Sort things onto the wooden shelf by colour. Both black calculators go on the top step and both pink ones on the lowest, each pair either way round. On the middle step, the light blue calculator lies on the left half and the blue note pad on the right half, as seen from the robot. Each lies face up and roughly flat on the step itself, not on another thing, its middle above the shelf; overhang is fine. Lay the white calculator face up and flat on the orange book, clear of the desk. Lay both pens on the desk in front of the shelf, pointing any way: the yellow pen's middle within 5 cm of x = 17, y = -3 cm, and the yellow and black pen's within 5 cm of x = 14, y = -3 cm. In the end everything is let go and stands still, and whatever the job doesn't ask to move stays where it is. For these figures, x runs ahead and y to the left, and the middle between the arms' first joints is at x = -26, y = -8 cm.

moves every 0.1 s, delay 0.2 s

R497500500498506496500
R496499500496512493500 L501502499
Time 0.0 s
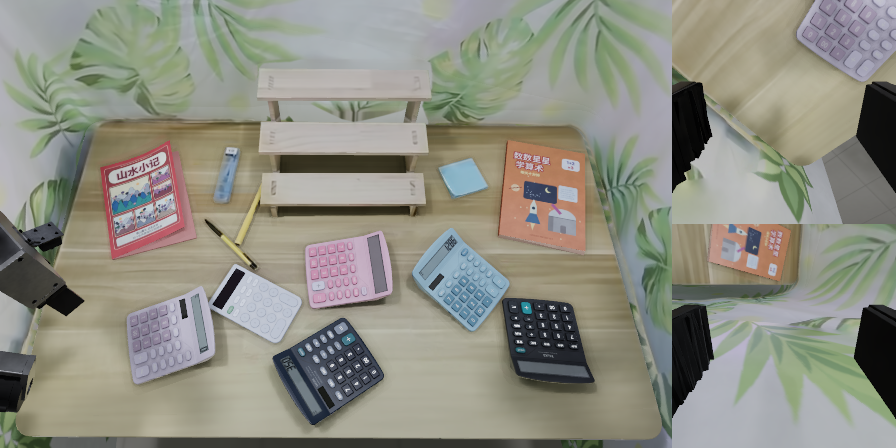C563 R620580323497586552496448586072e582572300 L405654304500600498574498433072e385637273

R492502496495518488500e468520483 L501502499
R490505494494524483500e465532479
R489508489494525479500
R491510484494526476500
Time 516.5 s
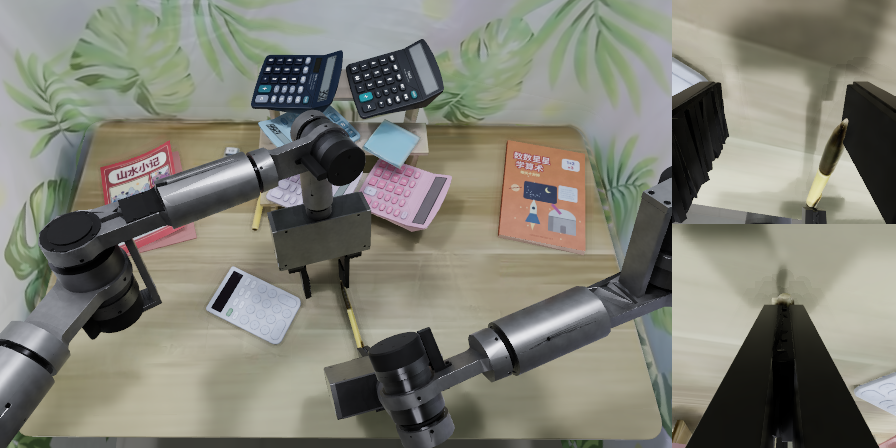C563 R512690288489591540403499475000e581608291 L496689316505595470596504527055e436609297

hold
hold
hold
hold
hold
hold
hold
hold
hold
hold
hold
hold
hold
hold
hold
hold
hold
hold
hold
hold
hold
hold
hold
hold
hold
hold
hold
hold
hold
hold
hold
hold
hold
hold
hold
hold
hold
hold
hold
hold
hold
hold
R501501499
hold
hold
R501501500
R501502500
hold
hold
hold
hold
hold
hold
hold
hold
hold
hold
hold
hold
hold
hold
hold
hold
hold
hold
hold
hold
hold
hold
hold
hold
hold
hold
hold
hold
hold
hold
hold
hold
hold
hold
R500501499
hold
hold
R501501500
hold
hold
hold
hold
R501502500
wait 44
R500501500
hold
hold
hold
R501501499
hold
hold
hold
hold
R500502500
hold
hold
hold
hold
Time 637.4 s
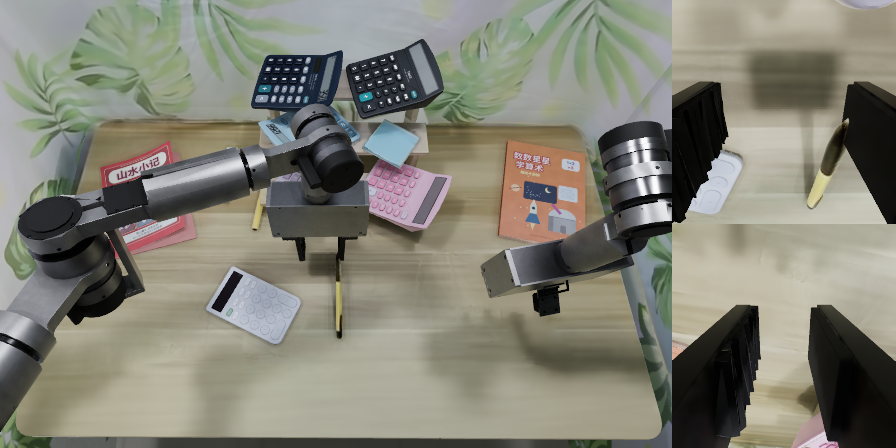C563 R564666308496598517402499481024e636577304 L494686330501600492600499500056e433605299

L499502500
L499502500
L499502500
hold
L499502500
L499502500
L499502500
hold
L499502500
L499502500
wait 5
L499502499
L499502499
L499502500
hold
hold
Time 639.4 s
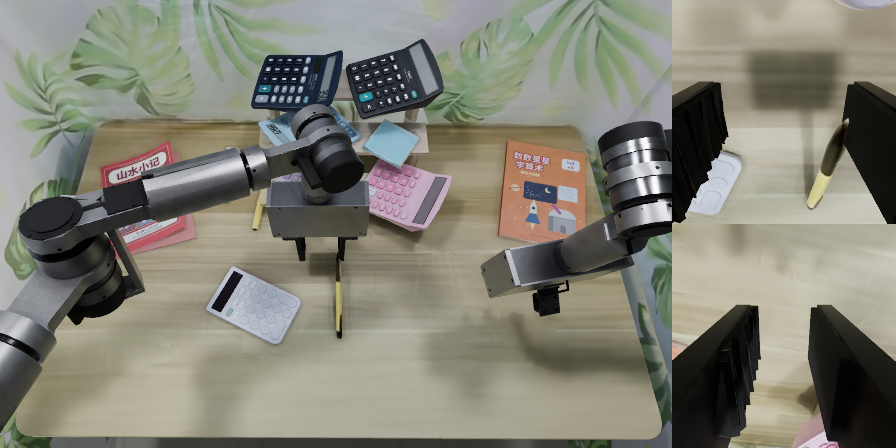C563 R564666308496598517402499481024e636577304 L495686330501600492600499500056e433605299

L499502500
L499502500
hold
L499502500
hold
L499501499
L499501499
L499502500
L499502500
L499502500
L499502500
L499502500
L499502500
L499502500
L499502500
L499502500
L499502500
L499502499
L499502500
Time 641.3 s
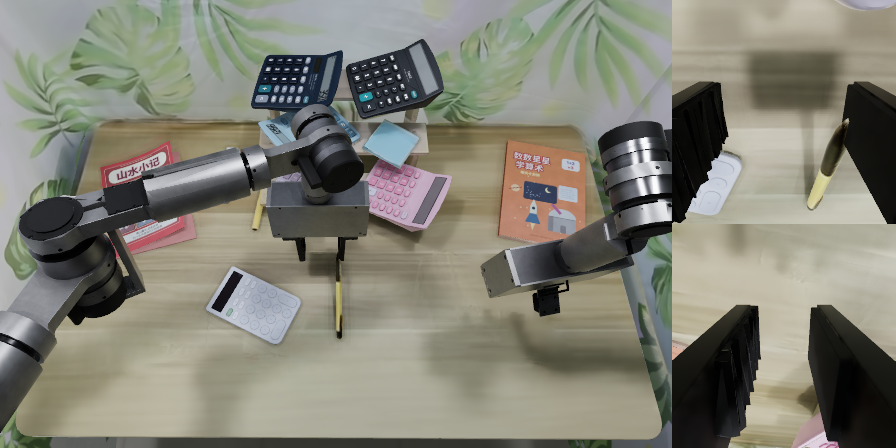C563 R564666308496598517402499481024e636577304 L495686330501600492600499500056e433605299

L499502500
L499502500
L499502500
L499502500
L499502500
L499502500
L499502499
L499502500
L499502500
L499502499
L499501500
L499502500
L499502500
L498502500
L499502500
hold
L499502500
hold
L499502500
L499502500
L499502500
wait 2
L499502500
hold
L499502500
L499501500
L499501499
L499502500
L499502500
L499502500
L499502500
L499502500
L499502500
L499502500
L499502499
L499502499
L499502500
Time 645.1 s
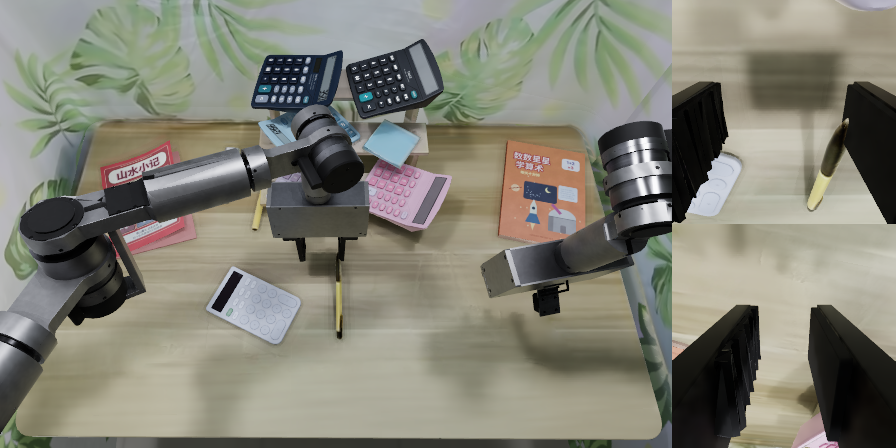C563 R564666308496598517402499481024e636577304 L495686330501600492600499500056e433605299

L499502500
L499502500
L499502500
L499502500
L499502500
L499502500
L498502500
L499502500
L499502499
L499502500
L499502500
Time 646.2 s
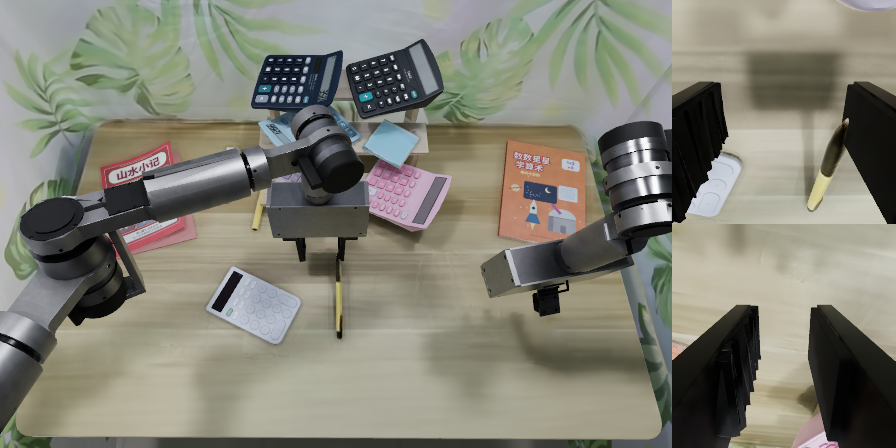C563 R564666308496598517402499481024e636577304 L495686330502600492600499500056e433605299

L499502500
hold
L499502499
L499502500
L499502500
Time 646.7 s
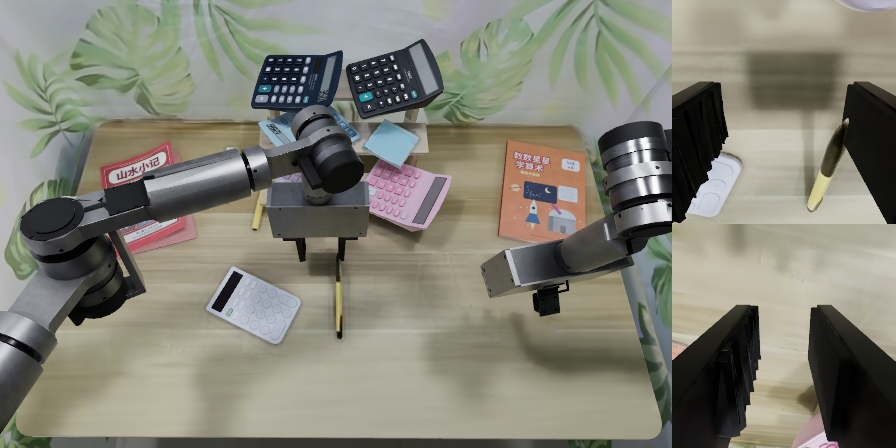C563 R564666308496598517402499481024e636577304 L495686330502600492600499500056e433605299

L499502499
hold
L499502500
L499502500
L499502500
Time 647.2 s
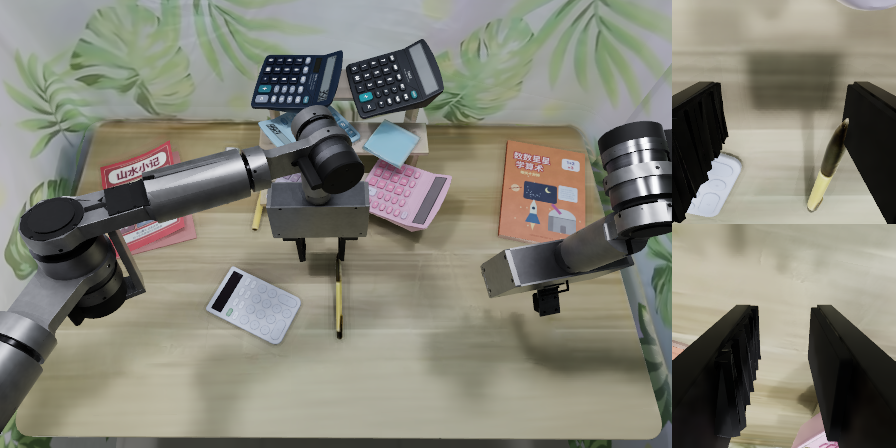C563 R564666308496598517402499481024e636577304 L495686330502600492600499500056e433605299

L499502500
hold
L499501500
L498502500
L499502500
hold
L499502500
L499502500
L499502500
L499502500
L499502500
L499502500
L499502500
L499502500
hold
L498502500
L498501500
hold
L499502500
L499502500
L499502500
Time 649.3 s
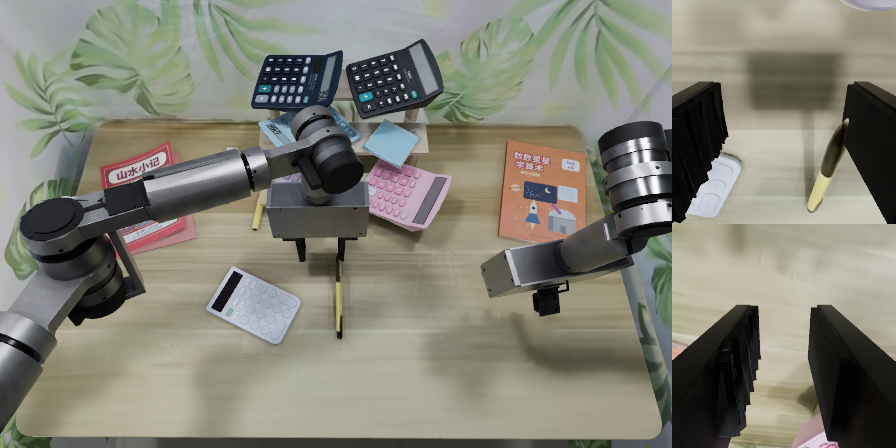C563 R564666308496598517402499481024e636577304 L495687330502600492600498501056e433605299

L499502500
L499502500
L499502500
L499502500
L499502500
L499502500
L499502500
L499502500
L499502500
L499502500
L499502500
L499502500
hold
L498502500
L498501500
hold
L499502500
L499502500
L499502500
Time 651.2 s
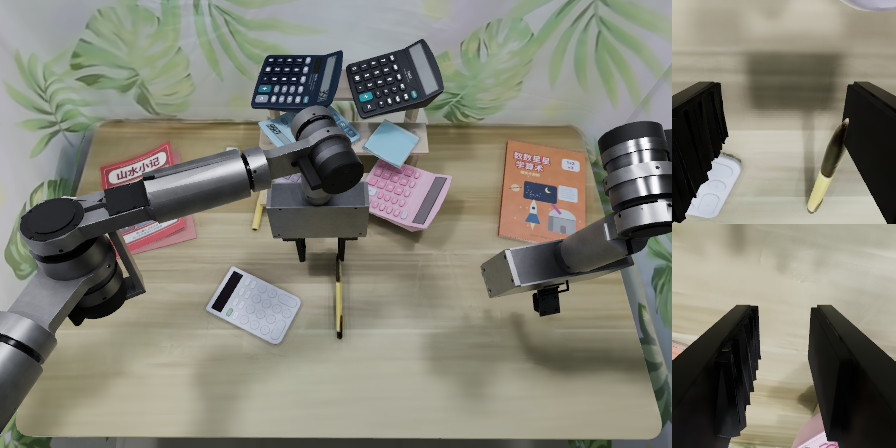C563 R564666308496598517402499481024e636577304 L495687330502600492600498501056e433605299

L499502500
L499502500
L499502500
L499502500
L499502500
L499502500
L499502500
L499502500
L499502500
L499502500
L499502500
L499502500
L499502500
hold
L498501500
hold
L499502500
L499502500
L499502500
